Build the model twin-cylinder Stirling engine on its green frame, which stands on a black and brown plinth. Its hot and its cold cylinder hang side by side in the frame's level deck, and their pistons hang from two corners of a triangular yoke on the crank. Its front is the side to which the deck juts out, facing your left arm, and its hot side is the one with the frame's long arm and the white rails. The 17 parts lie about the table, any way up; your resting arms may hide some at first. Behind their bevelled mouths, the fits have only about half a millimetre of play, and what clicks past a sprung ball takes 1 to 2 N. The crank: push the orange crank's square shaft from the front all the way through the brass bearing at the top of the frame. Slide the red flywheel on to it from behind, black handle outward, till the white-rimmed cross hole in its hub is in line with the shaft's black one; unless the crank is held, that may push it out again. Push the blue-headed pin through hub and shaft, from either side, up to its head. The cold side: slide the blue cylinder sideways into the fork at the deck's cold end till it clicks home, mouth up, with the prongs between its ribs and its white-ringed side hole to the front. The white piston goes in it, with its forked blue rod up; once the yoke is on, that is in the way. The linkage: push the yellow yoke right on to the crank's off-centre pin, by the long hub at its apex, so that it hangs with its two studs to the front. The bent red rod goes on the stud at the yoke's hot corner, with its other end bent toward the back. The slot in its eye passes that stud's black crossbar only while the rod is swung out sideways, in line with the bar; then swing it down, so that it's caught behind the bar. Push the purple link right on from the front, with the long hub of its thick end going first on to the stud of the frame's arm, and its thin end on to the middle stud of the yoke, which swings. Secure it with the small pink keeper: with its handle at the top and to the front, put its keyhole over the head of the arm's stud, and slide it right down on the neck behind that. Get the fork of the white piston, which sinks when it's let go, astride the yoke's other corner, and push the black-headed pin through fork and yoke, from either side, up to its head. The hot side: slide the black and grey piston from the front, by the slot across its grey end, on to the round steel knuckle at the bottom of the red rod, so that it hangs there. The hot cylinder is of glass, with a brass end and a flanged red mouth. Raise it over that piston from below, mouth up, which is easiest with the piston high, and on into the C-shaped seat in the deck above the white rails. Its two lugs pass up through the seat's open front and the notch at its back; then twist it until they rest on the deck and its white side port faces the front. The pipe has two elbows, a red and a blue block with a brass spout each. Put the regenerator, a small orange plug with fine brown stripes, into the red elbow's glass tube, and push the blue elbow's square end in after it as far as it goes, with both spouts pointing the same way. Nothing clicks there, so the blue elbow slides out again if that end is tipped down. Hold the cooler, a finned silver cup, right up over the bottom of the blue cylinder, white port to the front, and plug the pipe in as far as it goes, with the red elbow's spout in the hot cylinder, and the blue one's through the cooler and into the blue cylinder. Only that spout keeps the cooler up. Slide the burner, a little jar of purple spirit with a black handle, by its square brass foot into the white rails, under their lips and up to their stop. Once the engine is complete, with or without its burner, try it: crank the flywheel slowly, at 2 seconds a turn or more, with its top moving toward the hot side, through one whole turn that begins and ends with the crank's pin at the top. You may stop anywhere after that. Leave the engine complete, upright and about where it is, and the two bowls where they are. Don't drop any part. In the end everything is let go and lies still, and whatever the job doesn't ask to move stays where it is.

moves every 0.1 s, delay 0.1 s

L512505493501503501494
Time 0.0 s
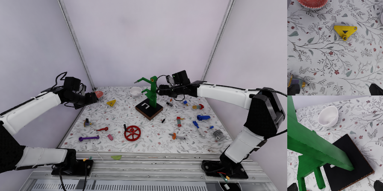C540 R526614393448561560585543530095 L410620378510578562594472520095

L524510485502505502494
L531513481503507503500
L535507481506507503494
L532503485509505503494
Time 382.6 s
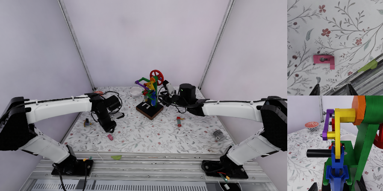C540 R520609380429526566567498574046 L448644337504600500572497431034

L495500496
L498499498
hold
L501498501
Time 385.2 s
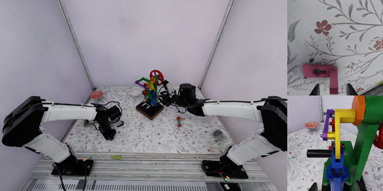C540 R520609380429526566567498574046 L445661334501600498573498431034

L502506501
L501505501
L501503501
hold
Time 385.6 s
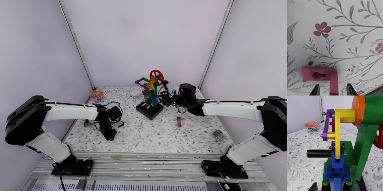C540 R520609380429526566567498574046 L445662335501600498573498431034

hold
L499500500500501500466
L499500500500501500466
L499500500500501500482
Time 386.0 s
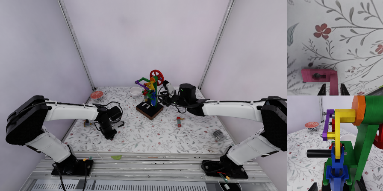C540 R520609380429526566567498574046 L445662335501600498573498431013

L500500500500500500491
L500500500500501500491
L500500500500501500491
L500500500
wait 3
L499492500
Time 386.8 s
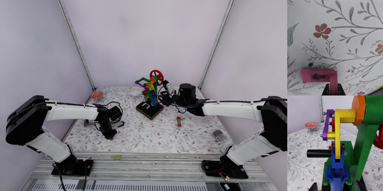C540 R520609380429526566567498574046 L445662335501600498572498431009

L499484501
L503475507500496495491
L508466514500492489491
L515461523502487482491
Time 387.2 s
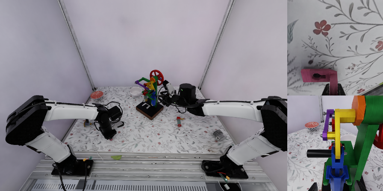C540 R520609380429526566567498574046 L445661335501600497573497431009

L518460527501485478491
L520462526501485477491
L522463527500484475491
L523462527500484474491
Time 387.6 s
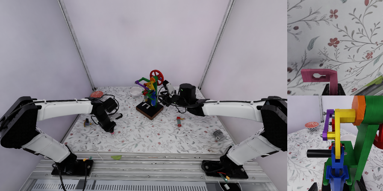C540 R520609380429526566567498574046 L447653342517599499580486441009

L525460530501483473491
L527457533503483472491
L529456534504483471491
L528454534504483471491
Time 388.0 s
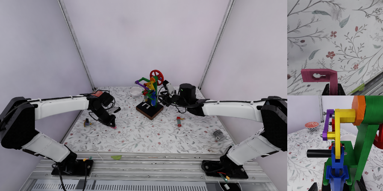C540 R520609380429526566567498574046 L450647349534594502584470455009

L528452535504483470491
L528450537505483470491
L528449538505484470491
L528447538506484470491
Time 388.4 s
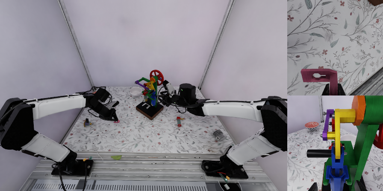C540 R520609380429526566567498574046 L454641356552585510583453469009

L527446538506484469491
L526444538506483469491
L525444538506483469491
L523445536505484470491
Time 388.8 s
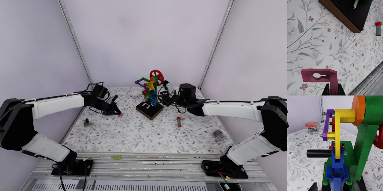C540 R520609380429526566567498574046 L460633366566572521575437481009

L521448534505484470491
L520449533504484470491
L520450532504484470491
L520447533505484470491
